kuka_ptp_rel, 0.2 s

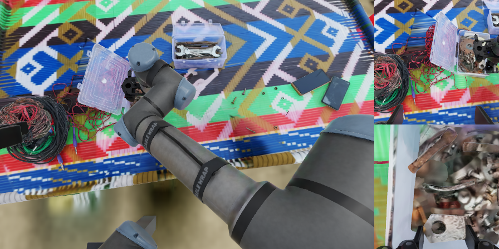R joints -42 -132 -77 -62 90 -44, 579 152 32, -1 -1 -100, 100 5 -1, 53. L joints -44 -53 -110 -85 71 42, 372 373 423, 48 2 -88, 0 -100 -2, 88. Camera 277 49 743, 29 -1 -96, -1 -100 1

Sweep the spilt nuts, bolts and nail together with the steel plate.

R: PTP_REL {A1 0.00, A2 1.43, A3 1.36, A4 -2.73, A5 0.00, A6 0.00}
R: GRIP(35.2)
